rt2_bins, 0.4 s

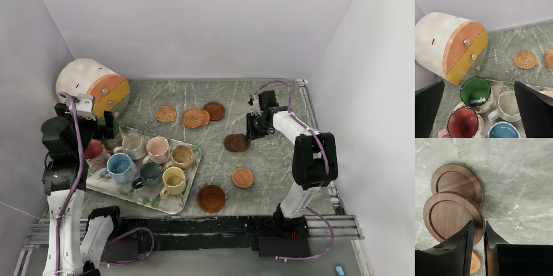R 363 -216 71, 36 26 -89, 20 -96 -20, 11. L 283 320 332, 99 -6 -15, -8 -98 -16, 92. Camera -177 5 958, 51 -4 -86, -2 -100 4

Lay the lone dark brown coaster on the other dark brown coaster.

0 128 132 123 128 128 128 255 128 128 128 128 128 128 1
